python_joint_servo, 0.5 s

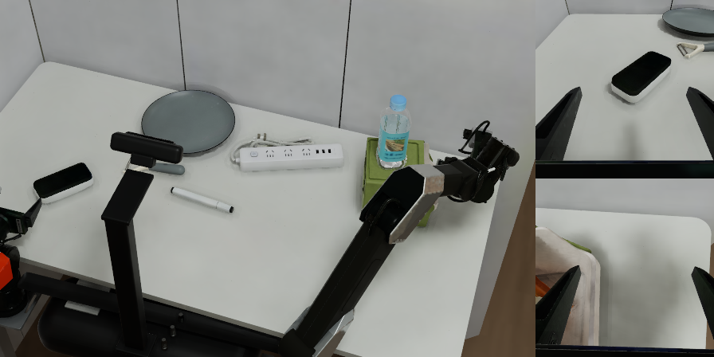R joints -31 127 -103 15 41 -18, 509 -524 96, 80 24 -55, 18 -97 -16, 94. L joints 0 0 -2 3 1 -1, 117 336 95, 99 4 -11, 4 -100 0, 94. Camera -853 -555 1437, 65 23 -73, 33 -94 0
right.servo_j([-0.539, 2.215, -1.795, 0.258, 0.708, -0.321])
right.gripper.move(0.094)
left.servo_j([-0.001, -0.005, -0.027, 0.054, 0.013, -0.011])
left.gripper.move(0.094)

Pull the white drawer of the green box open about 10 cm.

right.servo_j([-0.499, 2.235, -1.702, 0.138, 0.670, -0.296])
